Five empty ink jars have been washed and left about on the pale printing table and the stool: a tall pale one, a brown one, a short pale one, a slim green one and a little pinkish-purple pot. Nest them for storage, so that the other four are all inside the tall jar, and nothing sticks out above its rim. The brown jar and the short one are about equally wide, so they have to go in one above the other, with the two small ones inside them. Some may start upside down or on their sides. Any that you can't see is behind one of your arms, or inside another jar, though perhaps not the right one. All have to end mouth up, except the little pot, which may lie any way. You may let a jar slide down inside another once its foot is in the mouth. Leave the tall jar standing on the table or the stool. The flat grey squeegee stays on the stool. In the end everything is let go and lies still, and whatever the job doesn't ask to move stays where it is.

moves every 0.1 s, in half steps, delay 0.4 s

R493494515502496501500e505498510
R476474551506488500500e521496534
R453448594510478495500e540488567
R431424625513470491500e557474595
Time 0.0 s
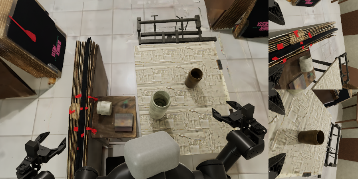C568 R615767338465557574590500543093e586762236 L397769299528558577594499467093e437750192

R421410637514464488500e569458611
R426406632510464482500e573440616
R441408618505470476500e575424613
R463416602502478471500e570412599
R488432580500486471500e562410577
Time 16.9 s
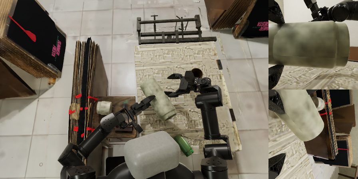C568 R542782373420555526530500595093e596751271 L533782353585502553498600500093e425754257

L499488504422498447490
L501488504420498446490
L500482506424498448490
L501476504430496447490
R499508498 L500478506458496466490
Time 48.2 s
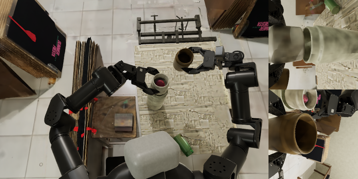C568 R557724383414543526517476595079e617724284 L536739354586550490512499599083e422707299

L501510498
L500510500
L500510500
L501510498
L503510497
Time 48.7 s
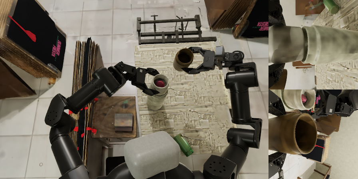C568 R557724383414543526517476595079e617724284 L536741354586550490512499599083e422708299

L502510499
L502510499
L502510499
L503510497
L501510496
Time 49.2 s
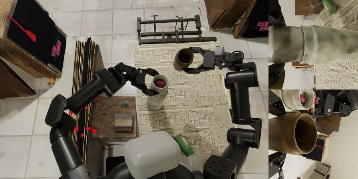C568 R557724383414543526517476595079e617724284 L536743354586550490512499599083e423708298

L501510496
L501510498
L501510498
L501512498
L502512499
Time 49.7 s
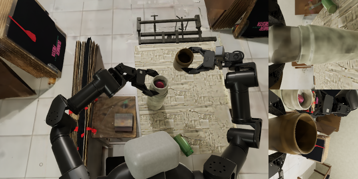C568 R557724383414543526517476595079e617724284 L536744354586550490512499599083e423709298

L502510499
L502510499
L502510499
L501508496
L501504496
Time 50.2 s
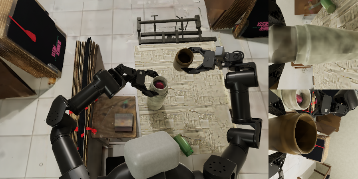C568 R557724383414543526517476595079e617724284 L536746354586550490512499599083e423710298

L503502497
L503502497
L501502496
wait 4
L500500500500500500514
L500500500500500500509
L500500500500500500508
hold
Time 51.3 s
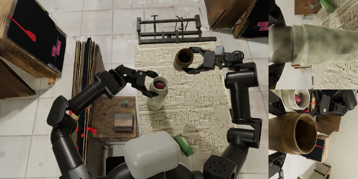C568 R557724383414543526517476595079e617724284 L536748354586550490512500599083e423711298

hold
hold
hold
hold
L500456500
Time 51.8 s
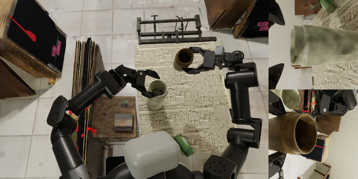C568 R557724383414543526517476595079e617724284 L536748354586549490512499599092e423711298

L500410500
L503422505
L501472504
hold
hold
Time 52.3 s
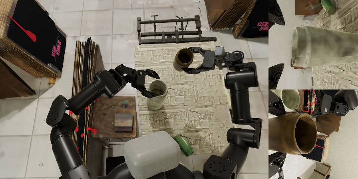C568 R557724383414543526517476595079e617724284 L536743353586550489512501599092e423710298

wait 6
L429496575508480502500e472492487
L280486701522442504500e422480460
L309484668516450503500e433482465
L329480617512460502500e449484470
L422484551508482500500e476492484
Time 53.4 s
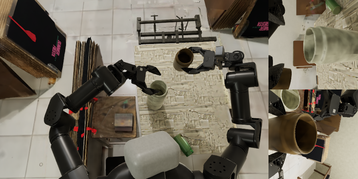C568 R557724383414543526517476595079e617724284 L535737356586550491511499599092e421705298

L448492532504488501500
L504490501
L502492501
L499494502
L499494502
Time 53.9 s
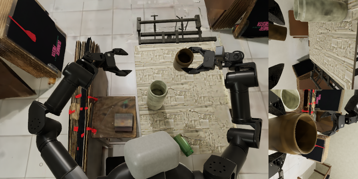C568 R557724383414543526517476595079e617724284 L497735386582551525478488597092e409703292

L499496502
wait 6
R455504470491490502490e497500503
R366514397474464505490e487504509
R306522326461442505490e478508516
R344522340466448502490e479508514
R431512423485476500490e490504505
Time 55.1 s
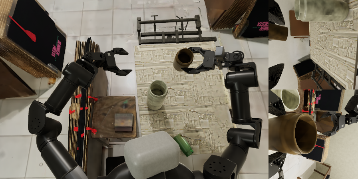C568 R556724382413543525517477596079e616724285 L498734386583551525479487597092e410703292

R486502485
hold
hold
hold
R501504498
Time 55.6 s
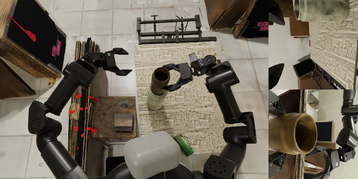C568 R527728354410542487486500599079e613725287 L498734386583551525479487597092e410703292

R501508498
R502510501
R502510501
R504512501
R504514501
R504514501
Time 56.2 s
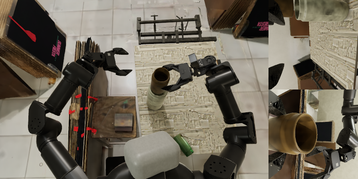C568 R527728354410542487486500599079e613726286 L498734386583551525479487597092e410703292

R502514501e509494497
R502512501e509492497
R504512499
R502510501
R502512501
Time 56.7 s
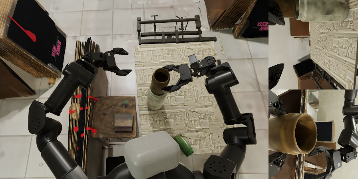C568 R527731354410542487486500599079e614726286 L498734386583551525479487597092e410703292

R502514501
R502512501
R502510501
R500512500
R500514500
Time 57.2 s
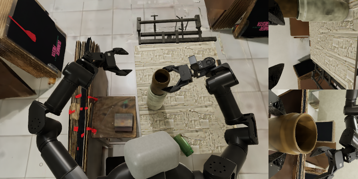C568 R528733354410542487486500599079e615726285 L498734386583551525479487597092e410703292

R500514500
R500512500
R498514499
R498514499
R498514499
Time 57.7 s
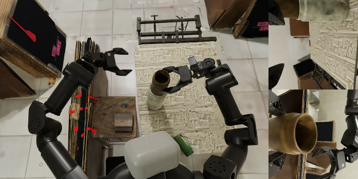C568 R528735354410542487486500599079e615726284 L498734386583551525479487597092e410703292

R498512499
R498512499
R498514499
R498514499
R498514499e504496499
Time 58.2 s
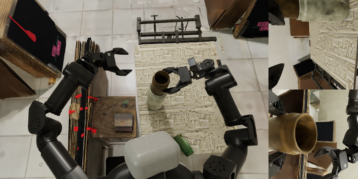C568 R528737354410542488486500599079e615727284 L498734386583551525479487597092e410703292

R498508499e504494499
R502504501
hold
hold
hold
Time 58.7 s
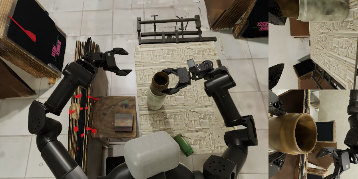C568 R528740354410542487486500599079e615727283 L498734386583551525479487597092e410702292

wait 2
R500500500500500500514
R500500500500500500514
R500500500500498500512
R500502500500500500507
hold
R499504498
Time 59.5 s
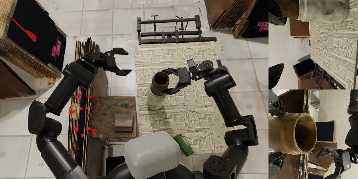C568 R528740354410542487486500599082e615727283 L498734386583551525479487597092e410702292

hold
hold
R500456500
R500410500
R501378502
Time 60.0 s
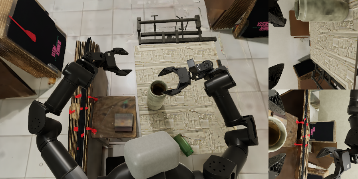C568 R528740354410542487486500599092e615726284 L498734386583551525479487597092e410702292

R501378502
R501378502
R500376500
R498424499544480507500
R498472501584460511500
R501510502588456512500
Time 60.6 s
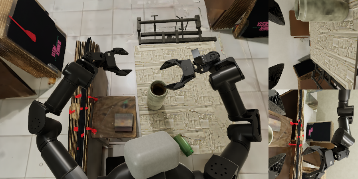C568 R528717354410542487486501599092e615719289 L498734386583551525479487597092e410702292

R501508502592456513500e477524506
R503508505596456514500e469512518
R503508503598454513500
R499506504604450515500
R498502508607450518500e434462557
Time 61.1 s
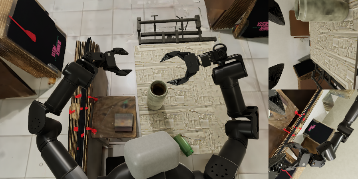C568 R528704354411543487464448577092e612718293 L498734386583551525479487597092e410702292

R497498510569470513500e463460539
R501502511534486504500e483472520
R498500506
hold
hold
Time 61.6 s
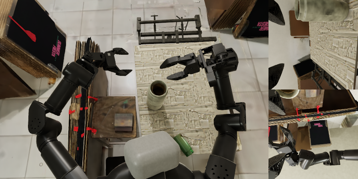C568 R528705353410542487457410503092e602718300 L498734386583551525479487597092e410702292

hold
R501510498501500498500e503504497
R506532494502502492500e512512489
R515568484503504482500e526522477
R528598471504504472500e540530464
R536622457504502466500e548534452
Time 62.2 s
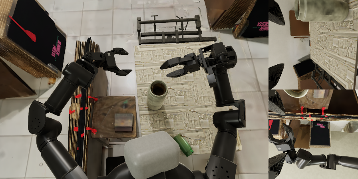C568 R528705354411543487458410494092e600715301 L498734386583551525479487597092e410702292

R544642444506500460500e555534442
R553658428508498452500e561532429
R562662412509496450500e566526422
R569658398509490448500e565518415
R577650385509486448500e564506415
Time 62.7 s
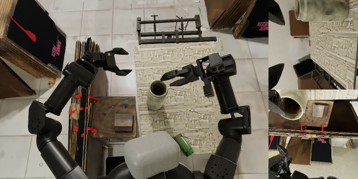C568 R534728348422562492438422491092e608720293 L498734386583551525479487597092e410702292

R576636375511480451500e560496414
R577618371510476453500e556484419
R571594371508472459500e549474427
R565574376507472464500e542468437
R556556383505472470500e535466446
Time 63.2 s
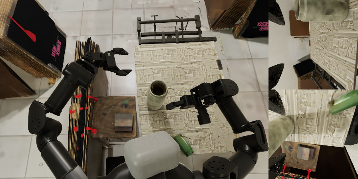C568 R552768324459591496411459479092e624724274 L498734386583551525479487597092e410702292

R545538399503472476500e527466458
R533524418503476482500e522470469
R523516438502482488500e515476477
R514508460500488494500e508484486
R505502483e504492495
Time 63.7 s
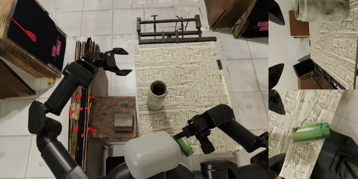C568 R569788295493600499411493455092e635718258 L498734386583551525479487597092e410702292

R501500496
hold
hold
hold
R499512502e499504498
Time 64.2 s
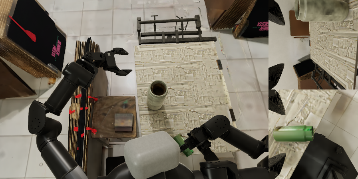C568 R573791284500600500416500445092e638714254 L498734386583551525479487597092e410702292

R498542508502500501500e492526493
R497578510e481550486
R498596499e477560480
R501592490e475556478
R502562486496500501500e482538484
R501526490e492516493
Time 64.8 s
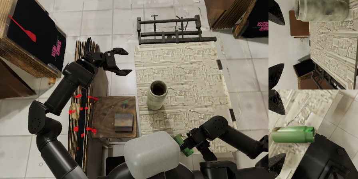C568 R573797286500600502417501445092e637717254 L498734386583551525479487597092e410702292

R500506500
hold
hold
hold
R500500500500500500460
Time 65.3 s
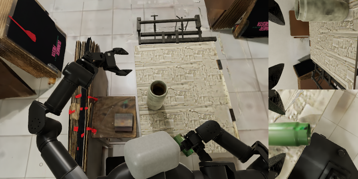C568 R573813285500600500417500445092e632727250 L498734386583551525479487597092e410702292

R500500500500500500460
R500500500500500500460
R500500500500500500460
R500500500500500500460
R500500500500500500460
R500500500500500500460
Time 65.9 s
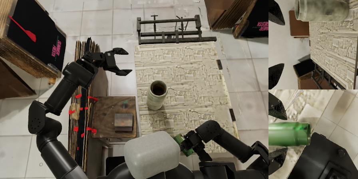C568 R573813285500600500417500445063e632727250 L498734386583551525479487597092e410702292

R500500500500500500460
hold
hold
hold
hold
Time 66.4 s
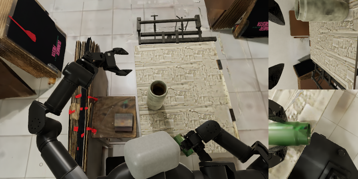C568 R573813285500600500417500445052e632727251 L498734386583551525479487597092e410702292

R500460500
R500420500
R473408525
R446414546
R429418554
R431418556e468490591
R459452533e484482560
R491484516
hold
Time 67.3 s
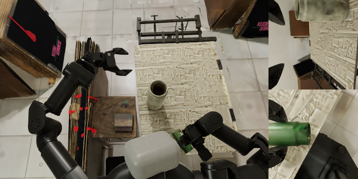C568 R566794289500600499416500445052e632723259 L498734386583551525479487597092e410702292

hold
hold
R495498494498502501490e500500500
R478492483489508509490e501502498
R454484467478518518490e499504496
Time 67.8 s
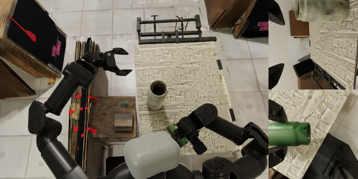C568 R559786295500600500417500445052e629722269 L498734386583551525479487597092e410702292

R433474461468528528490e500508492
R412456459460536536490e499510489
R397434467452544542490e499512489
R386412482446550548490e498512487
R387392507443556552490e498514485
R395376541439560550490e499514483
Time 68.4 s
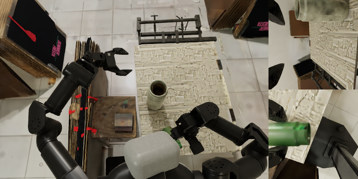C568 R548781288482597482411477461052e629723268 L498734386583551525479487597092e410702292

R410366575436564552490e499514483
R432368607439568550490e500514479
R462380633438570546490e501514475
R490398650439568544490e501514477
R517422656440564538490e500512479
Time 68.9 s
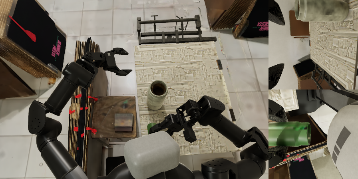C568 R519753290429559462430435530052e629726265 L498734386583551525479487597092e410702292

R540450652442560533490e500512479
R552472639448554528490e499510481
R558494620451548523490e499508483
R558506597459538519490e501506484
R551512574467530513490e500506487
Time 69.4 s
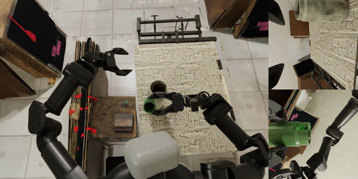C568 R514726327401510499494456590052e629729259 L498734386583551525479487597092e410702292

R539514551474522509490e499506489
R521506527488512507490e500504494
R509502511497506503490e499502498
hold
R501496498
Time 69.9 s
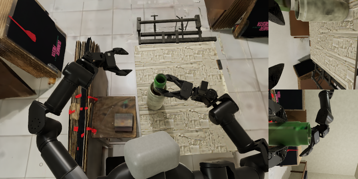C568 R527726354406501534534495594052e629730255 L498734386583551525479487597092e410702292

R499494498
R498494499
R500496500
hold
hold
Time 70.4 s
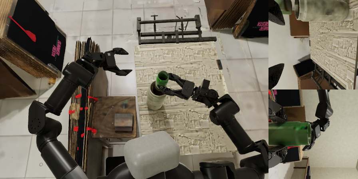C568 R529728356407500538538499593052e629731255 L498734386583551525479487597092e410702292

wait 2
R498504499
R498508499
R498512499
R500514500
R500514500
R500514500
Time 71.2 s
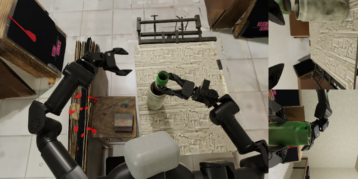C568 R529727356407500538538499593052e629731254 L498734386583551525479487597092e410702292

R500514500
R500514500
R499516502
R499516502
R500514500
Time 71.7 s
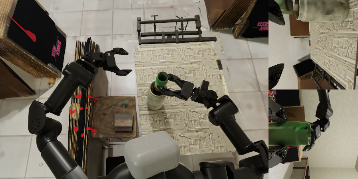C568 R529729356407499538538499593052e628732254 L498734386583551525479487597092e410702292

R500512500
R500514500
R500516500
R500514500
R500514500
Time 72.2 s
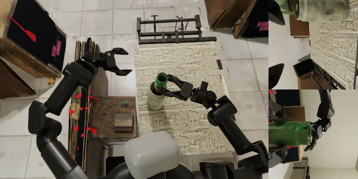C568 R528731356407499538538499593052e627733254 L498734386583551525479487597092e410702292

R500512500
R500514500
R500514500
R502516501
R502514501
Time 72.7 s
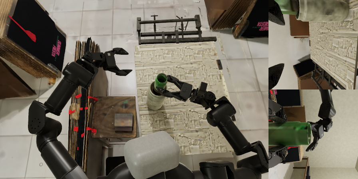C568 R528734356407499538538499593052e627734254 L498734386583551525479487597092e410702292

R500514500
R500514500
R500516500
R500516500
R501514498
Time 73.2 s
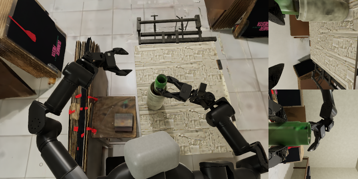C568 R528736356407499538538499593052e626735253 L498734386583551525479487597092e410702292

R500514500
R500514500
R500514500
R502514501
R500516500
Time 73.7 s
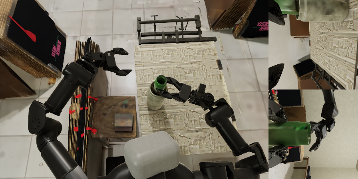C568 R528738356407499538538499593052e625736253 L498734386583551525479487597092e410702292

R500516500
R501514498
R501514498
R500512500
R500508500
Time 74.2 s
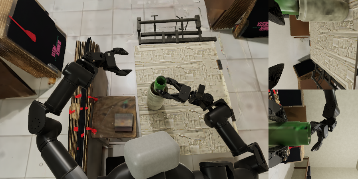C568 R528741356407499538538499593052e625737253 L498734386583551525479487597092e410702292

R500504500
hold
hold
hold
hold
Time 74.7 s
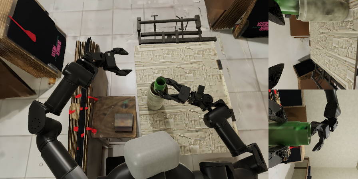C568 R528743356407500538538499593052e624737253 L498734386583551525479487597092e410702292

hold
hold
R502502501498500499540
R502502501498500499540
R502500501500500500537
R500502500500500500521
R500502500500500500506
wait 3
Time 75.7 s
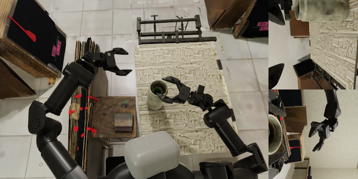C568 R528743356407500537537499593089e624737253 L498734386583551525479487597092e410702292

hold
R500456500
R500410500
R526390489
R551402478
R564418476
R563418473
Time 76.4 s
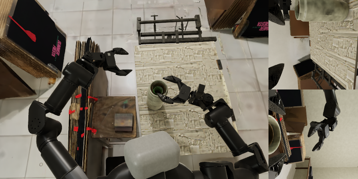C568 R528738356407500538538501593092e626735253 L498734386583551525479487597092e410702292

R536452484
R508488494
R497502495
R497500497
hold
